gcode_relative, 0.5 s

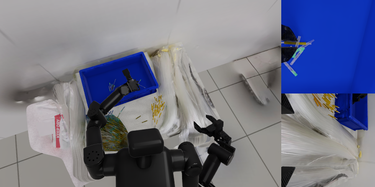R 274 -428 148, 76 35 -55, 40 -92 -2, 103. L 635 45 30, 46 -1 -89, 35 -91 20, 11. Camera 16 19 1297, 38 -3 -92, -5 -100 1

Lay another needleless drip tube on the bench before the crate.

T2 G91 G1 X0.6 Y-0.2 Z0.2 A-0.2 B0.1 C0.0 S0.0
